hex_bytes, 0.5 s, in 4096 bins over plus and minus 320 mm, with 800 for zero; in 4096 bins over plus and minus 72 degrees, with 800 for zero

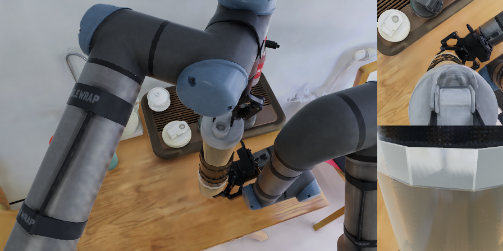R 68 980 335, -89 34 -29, -31 0 95, 78. L 75 568 343, 0 100 -1, 96 0 -30, 34. Camera 1007, 0 87 50, 100 0 0

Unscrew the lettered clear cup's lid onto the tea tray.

8008008008008008009238018008B2800800800FFE
